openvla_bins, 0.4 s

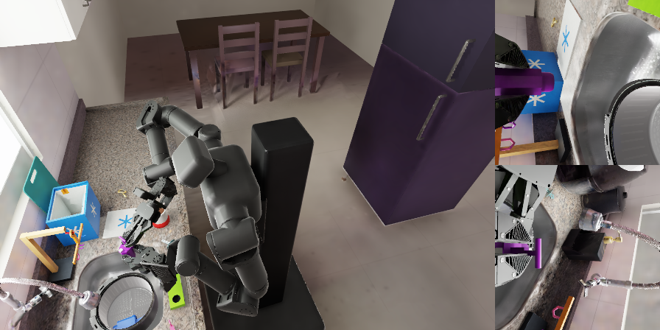R -452 286 1100, -52 82 -25, -82 -40 41, 14. L -452 337 1138, -73 -1 68, -56 56 -60, 33. Camera 1164, 0 -73 -69

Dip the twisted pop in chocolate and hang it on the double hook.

128 117 118 128 128 128 0 128 127 128 128 128 128 0
